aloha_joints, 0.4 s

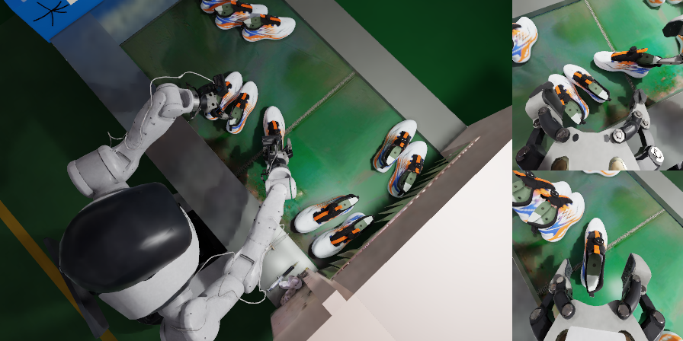R joints -50 -90 54 -70 -78 -30 38, 536 113 150, 45 71 -54, 88 -45 14, 94. L joints 89 -74 -111 -117 56 -25 -64, 455 337 218, 77 -24 -59, -29 -96 2, 120. Camera 285 -123 1382, 10 15 -98, 84 -54 0
[1.545, -1.293, -1.931, -2.042, 0.974, -0.429, -1.121, 1.00, -0.866, -1.565, 0.950, -1.230, -1.358, -0.526, 0.666, 0.78]

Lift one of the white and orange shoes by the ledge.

[1.552, -1.218, -1.919, -2.004, 0.854, -0.604, -1.118, 1.00, -0.806, -1.622, 0.912, -1.027, -1.422, -0.517, 0.525, 0.78]
